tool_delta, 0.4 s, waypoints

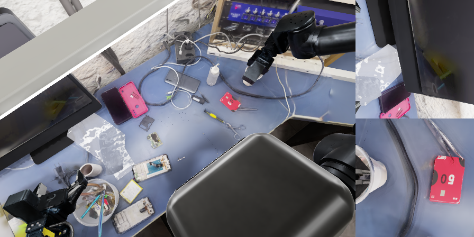R 321 789 419, 0 100 0, -80 0 60, 8. L -347 631 -1, -25 57 78, 95 -2 32, 107. Camera 853, 0 96 27, 100 0 0

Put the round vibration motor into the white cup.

R500497506500500500515
